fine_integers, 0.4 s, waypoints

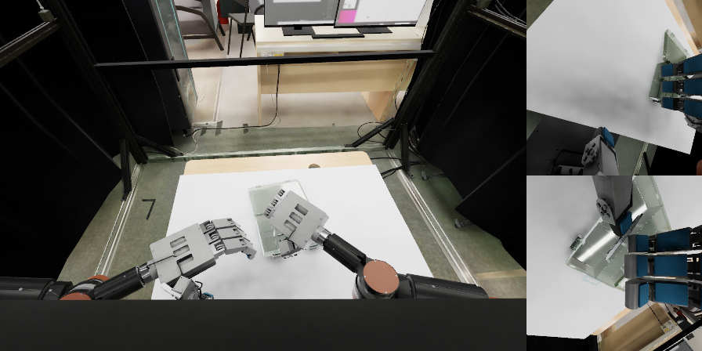R 447 -71 63, 27 -30 -91, -94 -27 -19, 0, tips -98 -74 130, -83 -87 117, -50 -87 91, -26 -103 86. L 302 120 85, -4 -8 -100, 88 -47 0, 115, tips -103 43 145, -140 179 140, -110 195 139, -80 208 137. Base. Head 0 50. Camera 129 -1 701, 64 1 -77, 0 -100 -1
44658,-7058,6341,23697,-18474,6265,0,-9843,-7387,12972,-8327,-8675,11656,-5002,-8716,9099,-2584,-10252,8609,30233,11971,8457,26485,15968,-1078,11511,-10323,4321,14534,-14004,17908,13992,-11040,19479,13874,-7969,20816,13718,0,0,0,2,8741

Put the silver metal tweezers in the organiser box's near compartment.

44550,-7081,5804,23688,-18460,6279,0,-9858,-7359,12984,-8360,-8728,11712,-4991,-8694,9061,-2578,-10239,8586,30213,11779,8369,26505,15938,-1051,11654,-10340,4339,14529,-14000,17902,13994,-11019,19443,13885,-7954,20788,13725,-12,9,0,4,8716
